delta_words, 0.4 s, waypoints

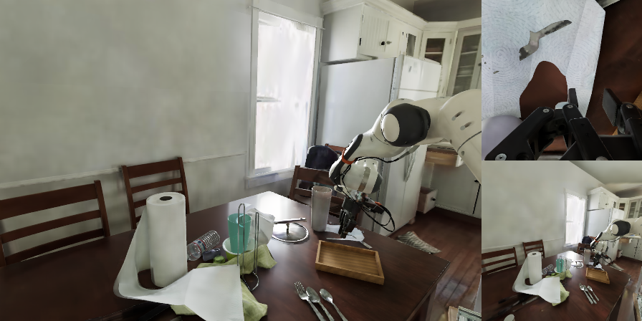R 450 548 1006, -22 98 -1, -11 -3 -99, 30. Camera 584, 0 22 98, 100 -1 0

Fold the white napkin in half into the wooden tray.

R right 2 down 16 away 4 tipaway 1 tipright 1 open 1
